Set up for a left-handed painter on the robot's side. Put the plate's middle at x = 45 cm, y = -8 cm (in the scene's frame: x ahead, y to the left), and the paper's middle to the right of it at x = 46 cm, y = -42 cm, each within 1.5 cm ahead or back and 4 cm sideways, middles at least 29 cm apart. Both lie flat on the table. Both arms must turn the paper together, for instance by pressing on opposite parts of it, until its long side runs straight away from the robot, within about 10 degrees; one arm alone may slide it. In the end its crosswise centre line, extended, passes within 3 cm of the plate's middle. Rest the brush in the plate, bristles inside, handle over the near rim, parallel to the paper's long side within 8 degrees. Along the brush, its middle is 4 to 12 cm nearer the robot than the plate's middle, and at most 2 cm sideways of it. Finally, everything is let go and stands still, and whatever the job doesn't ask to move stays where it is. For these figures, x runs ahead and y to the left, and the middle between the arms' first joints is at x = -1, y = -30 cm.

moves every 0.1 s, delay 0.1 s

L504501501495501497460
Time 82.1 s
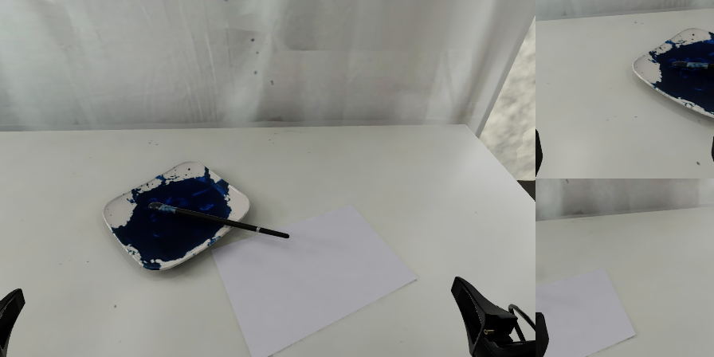C541 R561578296490528596599507508100 L414580298493539592599510503100

L507503502490501494460
L512503504484502490460
L515504506482502487460
L518504508481502486470
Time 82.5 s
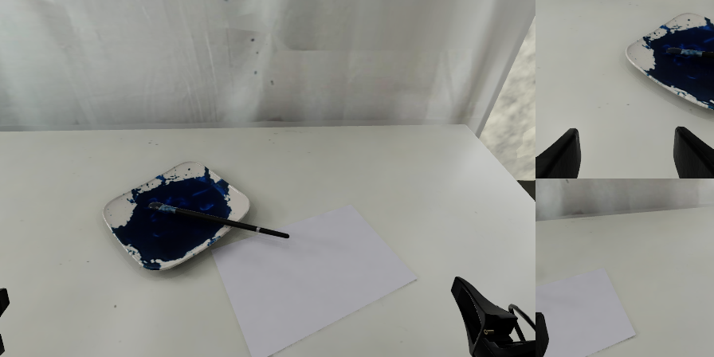C541 R561578296490528596599507508100 L416581299498552585600503501037

L518505509480502486487
L518505511480501485500
L517505513480500484500
L516506516481499484500
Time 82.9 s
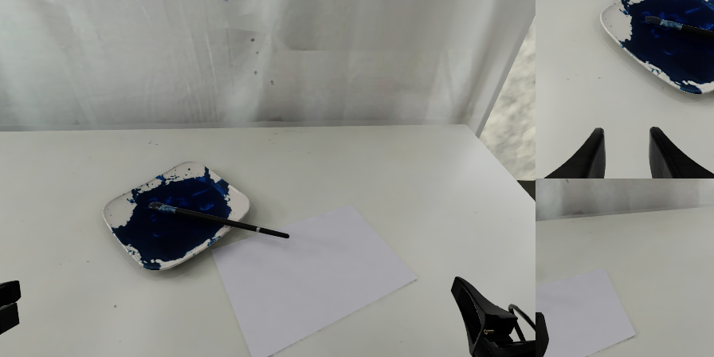C541 R561578296490528596599507508100 L422583302508570571599488501024

L515506518482498484500
L512507520483497484500
L510508521483495483500
L508510524484494483500
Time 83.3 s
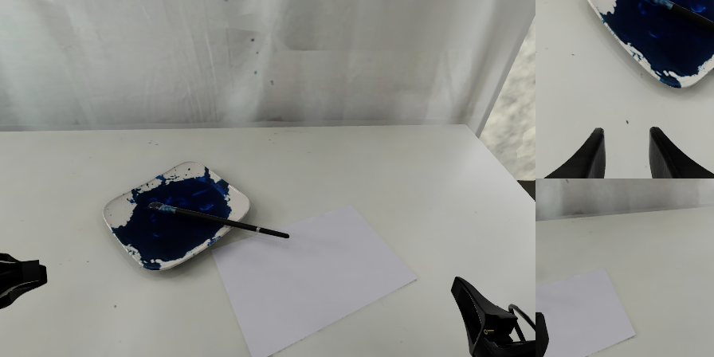C541 R561578296490528596599507508100 L426585308518581556596473508024

L507510526484494482500
L505512528485493482500
L504513529486492481500
L501515531487491481500
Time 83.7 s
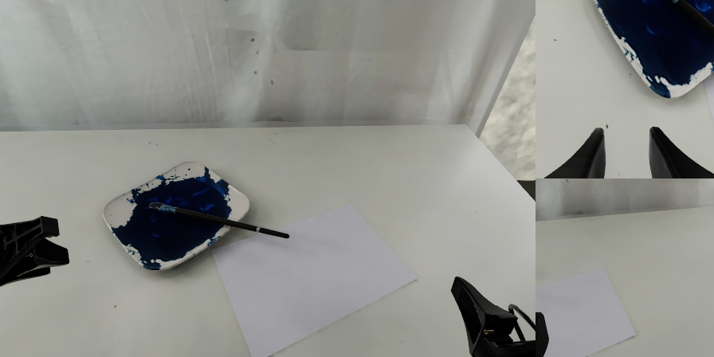C541 R561578296490528596599507508100 L427590317530586542588458522024

L499516532488491481500
L497518533489491480500
L497520533490490480500
L495523533491490480500
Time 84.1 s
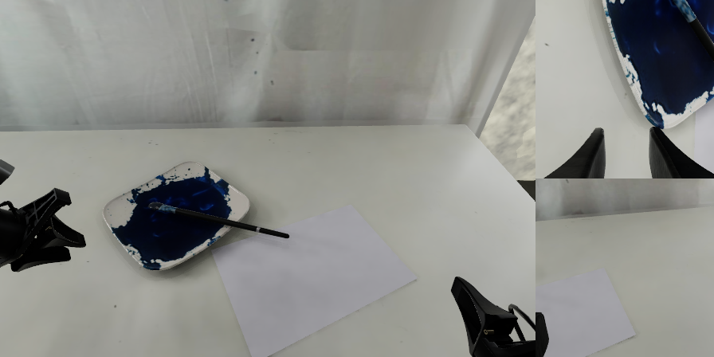C541 R561578296490528596599507508100 L425597327542584535575447538024

L495522531492490481500
L496517524495493485500
L500515518497495489500
L503514514498497492500
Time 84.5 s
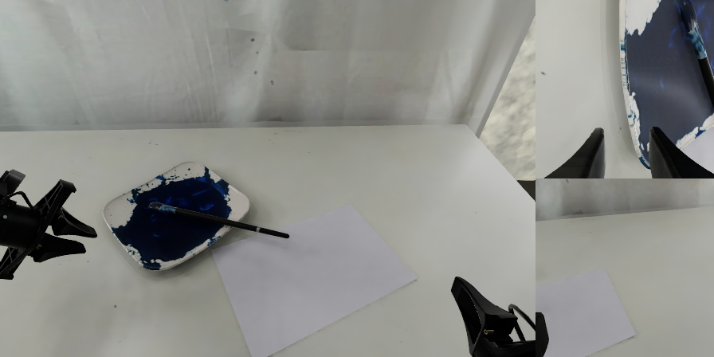C541 R561578296490528596599507508100 L423604336551579533562439550024

L505513512498497493500
L504511511499498494500
L504507508500499495500
L505505506500499497500
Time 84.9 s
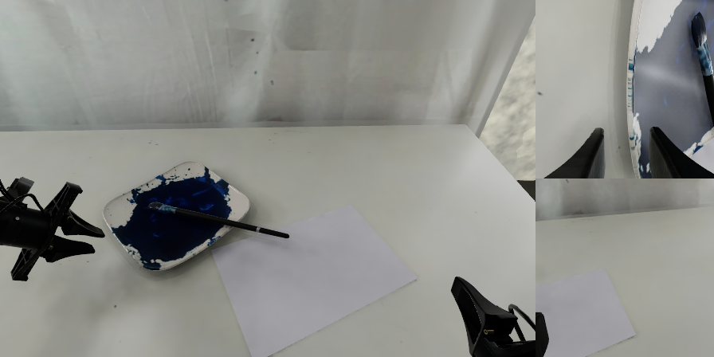C541 R561578296490528596599507508100 L424609339554577533557438553024

L506505505
L506506505
L506507505
L506507506
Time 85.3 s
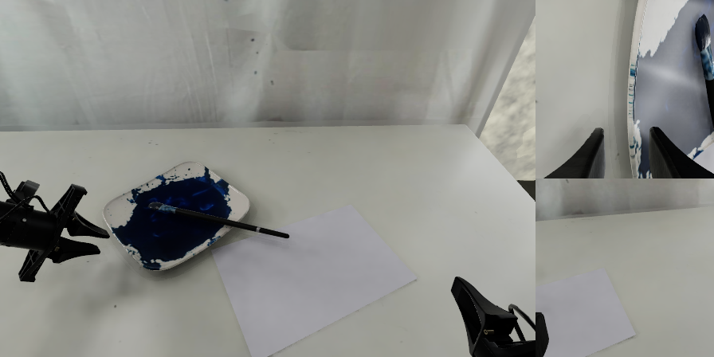C541 R561578296490528596599507508100 L425610340555577533556437554024

L505505505
L503502504
L502500503
L501500502
